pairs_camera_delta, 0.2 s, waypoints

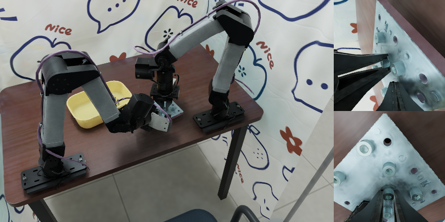R -7 -15 1112, 1 71 71, 99 11 -12, 11. L -39 1 1103, 44 -21 88, -23 92 33, 0. Camera 828, 0 -70 -71

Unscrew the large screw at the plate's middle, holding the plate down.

R: position x=+1 y=-1 z=+0 rotation rx=+0.0 ry=-22.8 rz=-23.0 grip=-11 | L: position x=-4 y=+8 z=+4 rotation rx=-1.3 ry=-1.2 rz=+1.2
